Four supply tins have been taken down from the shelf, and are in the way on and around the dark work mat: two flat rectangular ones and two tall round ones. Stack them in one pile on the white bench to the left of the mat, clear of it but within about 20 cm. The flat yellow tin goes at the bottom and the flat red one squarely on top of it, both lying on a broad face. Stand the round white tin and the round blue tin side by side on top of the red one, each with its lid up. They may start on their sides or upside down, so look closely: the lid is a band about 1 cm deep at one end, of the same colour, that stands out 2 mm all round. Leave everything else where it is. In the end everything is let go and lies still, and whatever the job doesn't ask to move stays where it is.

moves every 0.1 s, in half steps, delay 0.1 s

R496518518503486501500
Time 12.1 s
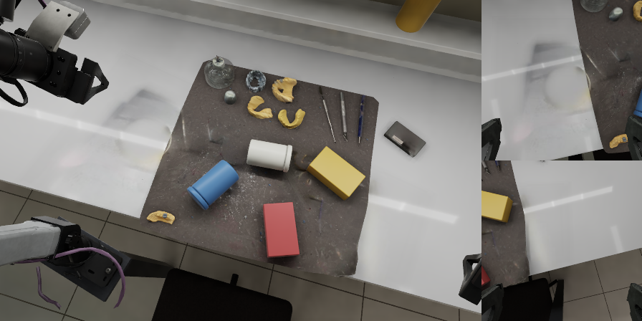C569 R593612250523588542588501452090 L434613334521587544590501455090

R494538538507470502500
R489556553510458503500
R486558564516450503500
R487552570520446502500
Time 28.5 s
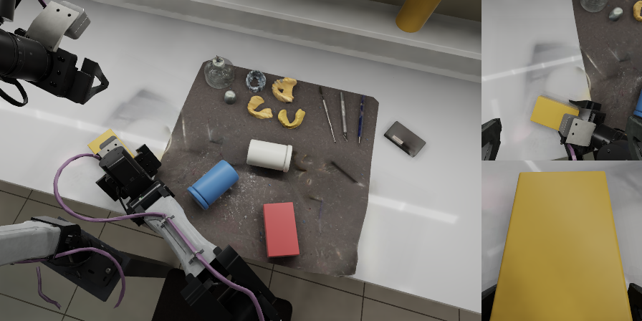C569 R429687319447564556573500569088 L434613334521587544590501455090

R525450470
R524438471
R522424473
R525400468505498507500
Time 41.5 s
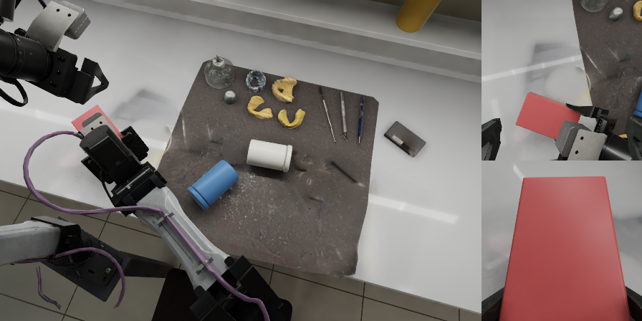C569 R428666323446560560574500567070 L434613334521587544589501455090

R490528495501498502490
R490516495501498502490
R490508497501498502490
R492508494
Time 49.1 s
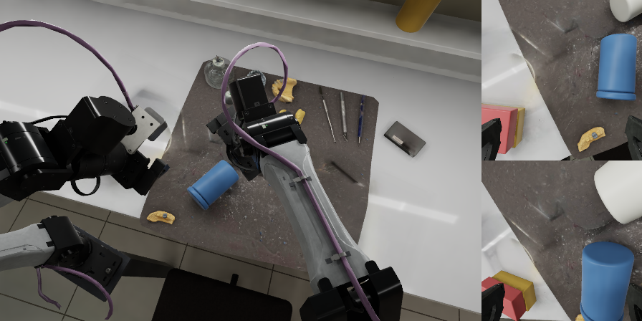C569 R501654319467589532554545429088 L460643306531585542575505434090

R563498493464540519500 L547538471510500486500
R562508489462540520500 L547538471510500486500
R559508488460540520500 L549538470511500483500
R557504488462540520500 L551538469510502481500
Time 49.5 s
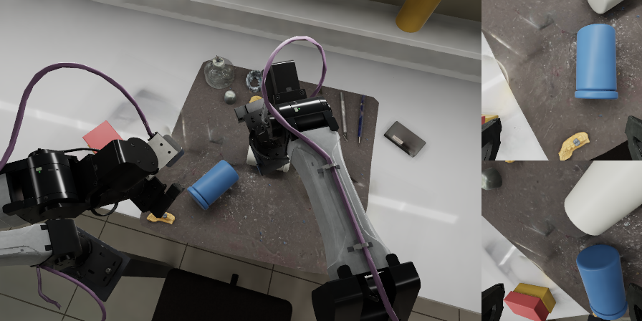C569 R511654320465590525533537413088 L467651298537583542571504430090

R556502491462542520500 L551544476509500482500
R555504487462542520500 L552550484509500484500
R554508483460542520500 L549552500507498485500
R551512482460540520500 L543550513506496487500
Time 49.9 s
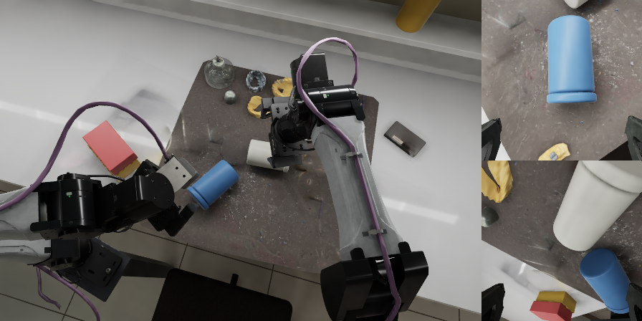C569 R520655323461590521509526404088 L473661293542581542568503427090

R533508480470528517500 L534528518506496487500
R529512479470528517500 L526506514506496487500
R524514479472526516500 L517494511505496490500
R522516484473524514500 L507494508504496494500
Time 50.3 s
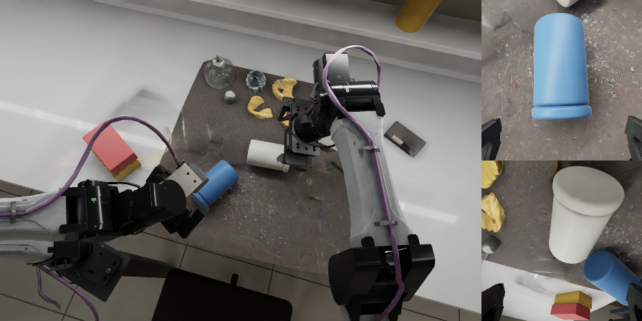C569 R526657322457589516493514401088 L478665294545579542568500427090

R519520487478520510500 L501500508
R511518488484514508500 L498500507
R504514486487510507500 L498500507
R500518487487508507500 L498502505
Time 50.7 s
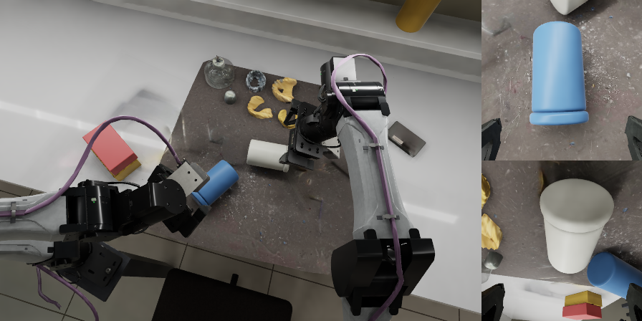C569 R528661322455588513484506401088 L478664294546578543569500427090

R501516491491508505500 L497504503
R502514493493508505500 L496504501
R504518492491506505500 L498504501
R504504494495504504500
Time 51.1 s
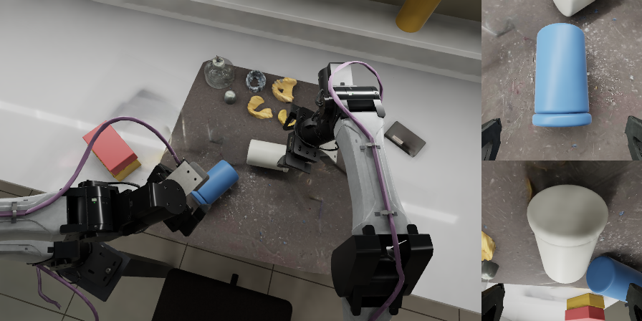C569 R527665321454588511481502402088 L478664295545577545570501428090

R503496497
R505496496
R504498494
R504498494
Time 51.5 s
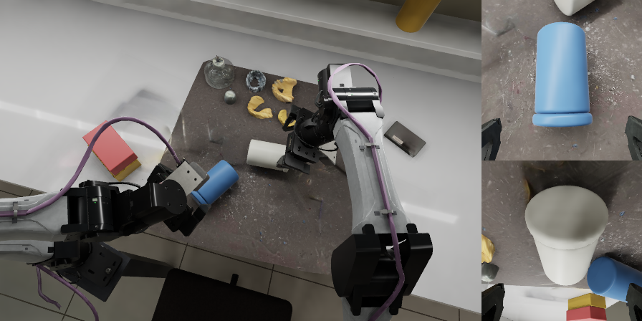C569 R527665322454588511480502402088 L478665295545577545570501428090

R504498494
R504498494
R504498492
R502498493
R500498494
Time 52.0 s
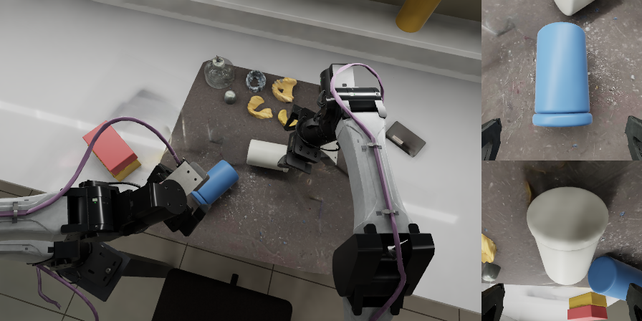C569 R528665322453588511479502402088 L478665295545577545570501428090

R500498494
hold
hold
hold
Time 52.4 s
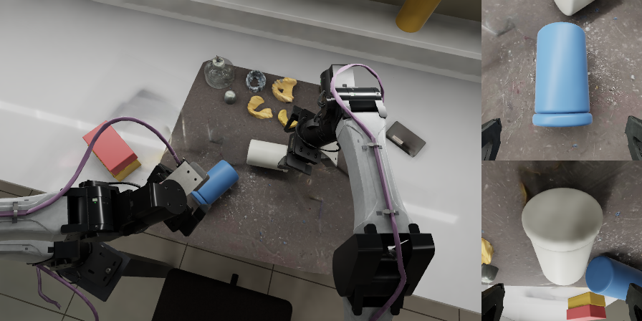C569 R528665321453588510479500402088 L478665295545577545570501428090

hold
R489520504 L510522509
R479542507 L519546519
R472560510 L524562526
R469558515 L528556526
R466550518506498500500 L535536522501506491500
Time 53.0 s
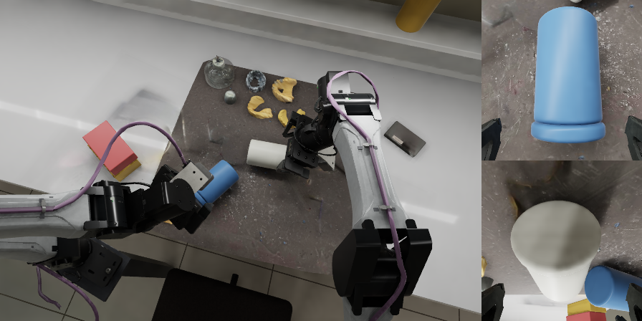C569 R527671320453588508479498402088 L479675298540580545571504430090

R474536517506498500500 L533514516502506489500
R480536515 L527510512501506491500
R483538512 L523512511502504493500
R484540508 L519518510501504496500
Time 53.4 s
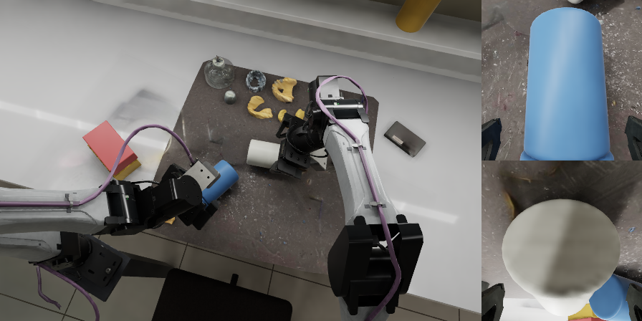C569 R524675322453588510479501402088 L482678300543578545570502429090

R480538505 L513518508
R480536505 L513516506
R483532506 L511514507
R483532506 L511516507
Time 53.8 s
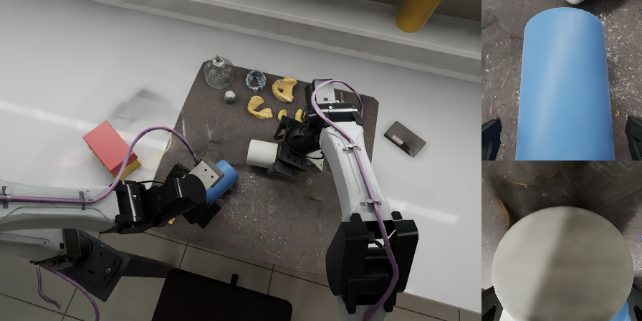C569 R523678322453587510479501402088 L484681302544578545570502429090

R484534503 L509516507
R486530503 L508510504
R487524500 L505506502
R488520502
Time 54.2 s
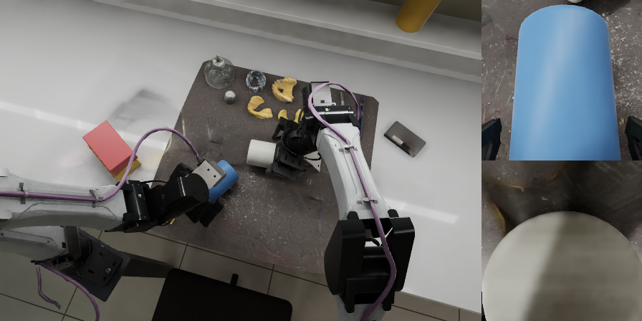C569 R522680323453587511479501402088 L485682303544577545570502429090

R490518501
R490516501 L499504498
R489516500 L497506499
R491516499 L497504499
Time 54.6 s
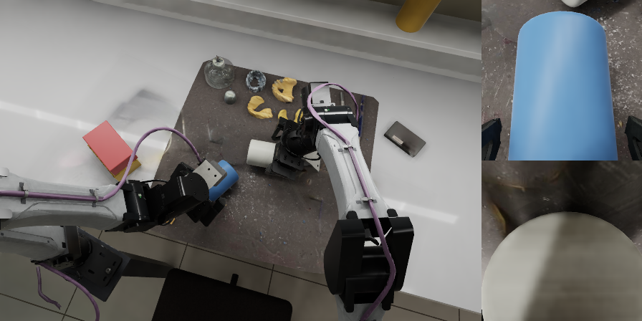C569 R522681323453587511479501402088 L485682303545577545570501428090

R496512499 L497504499
R501506502
R503502501
hold
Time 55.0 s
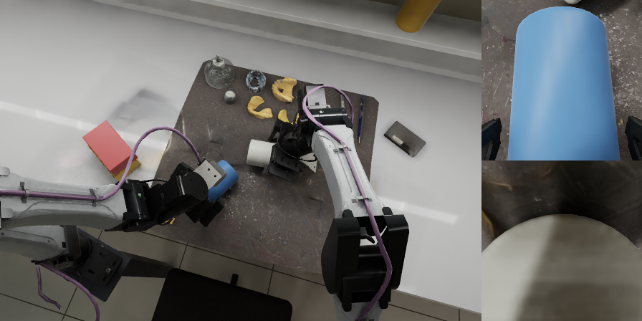C569 R521682323453587510480500402088 L485683303545577544569501428090

hold
hold
hold
L500500500500500500461
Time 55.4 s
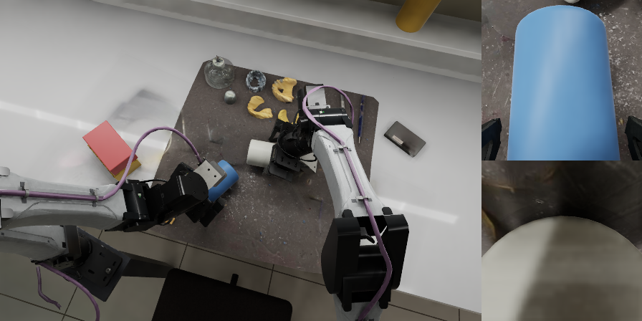C569 R521682323453588510480501402088 L485683302545577544569501428090

L500500500500500500461
L500500500500500500480
L500500500500500500486
L500500500500500500486
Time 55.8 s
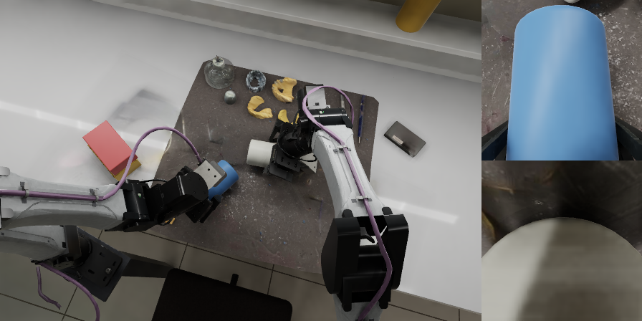C569 R521683323453588510480500402088 L485683302545577544569501428065

L500500500500500500486
L516478509505498490490
L534454518509498482490
L526420525510502492490
L518388532511506500490
L502372542511512513490
L487378541510518524490
L457410530505524539490
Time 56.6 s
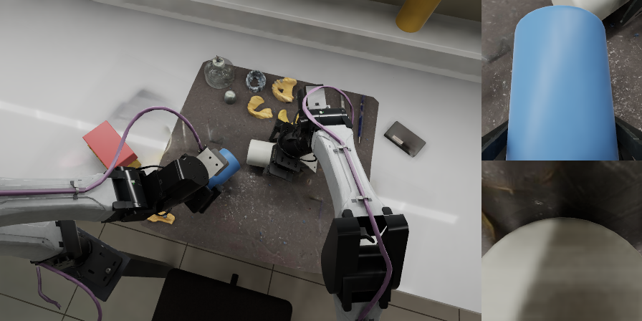C569 R521683323453588510480500402088 L486668309544577546567506426065

L438438517500528549490
L426444513497530552490
L426438513496532550490
L427432515498532547490
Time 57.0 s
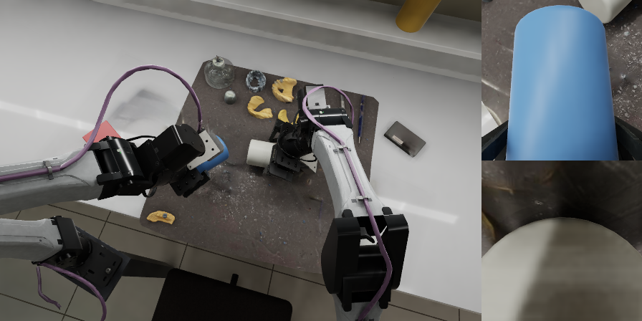C569 R521683323453588510480500402088 L476662313526588540554520419065

L424434514499532545490
L422440514499532545490
L418446514498532547490
L417448518498532547490
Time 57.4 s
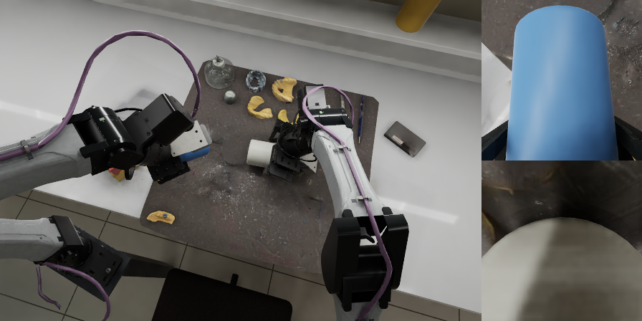C569 R521683323453588510480500402088 L465655316511593534537528412065

L417450523498532549490
L415456523497530552490
L413456524498532554490
L413456524498532554490
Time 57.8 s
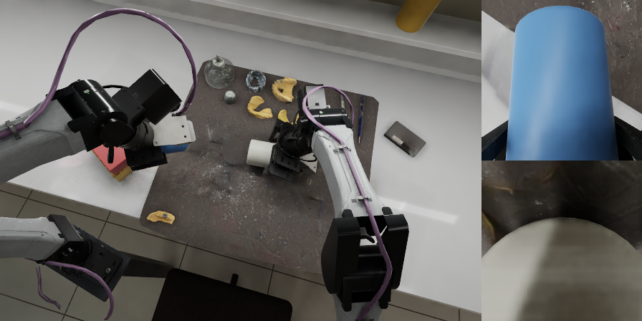C569 R521683323453588510480500402088 L453650320494595531518531407065

L411454525500532553490
L412454527500530553490
L412454527500530553490
L414456528498530556490
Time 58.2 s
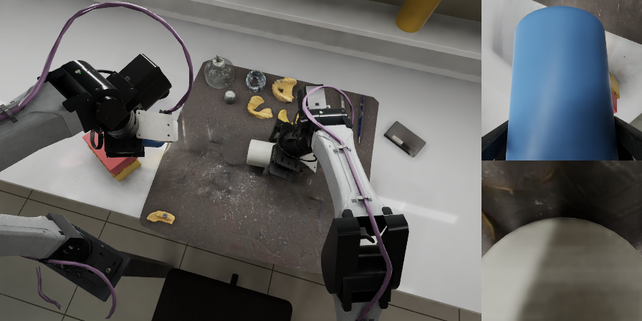C569 R521683323453588510480500402088 L442647324477592531498531405065

L415458530498530556490
L418462531498532556490
L420464530498532556490
L421468530499532558490
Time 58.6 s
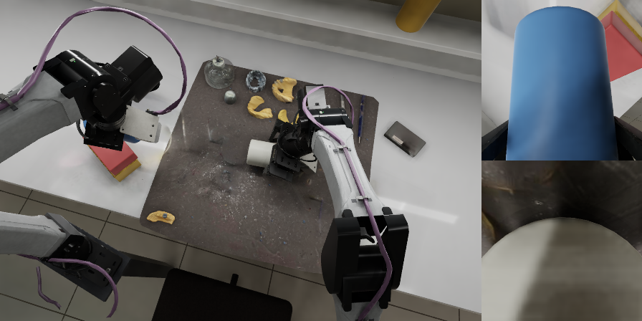C569 R521683323453588510480500402088 L432645329461586533478526406065

L423478529497530558490
L423486527498528560490
L425488528498528560490
L431494526500528559490
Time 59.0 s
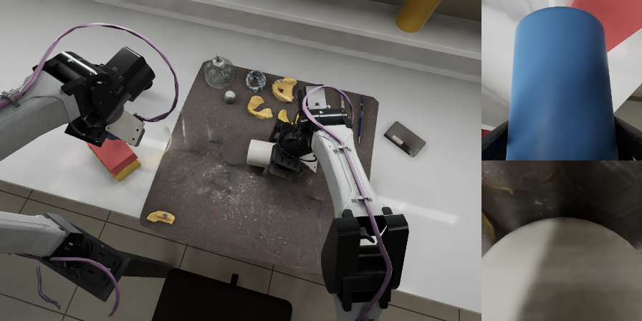C569 R521683323453588510480500402088 L422646332446576536460515409065

L435496527499524558490
L453490523503518545490
L469492519505512532490
L482494515507506521490
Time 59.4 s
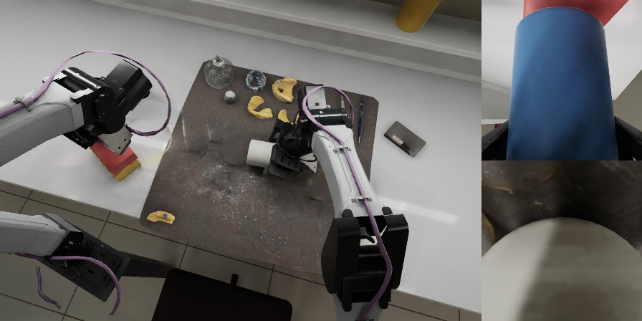C569 R521683323453588510480500402088 L415650334437567540449504414065

L484502510508504516490
L486502507507502514490
L485496505507500513490
L489490504504500511490
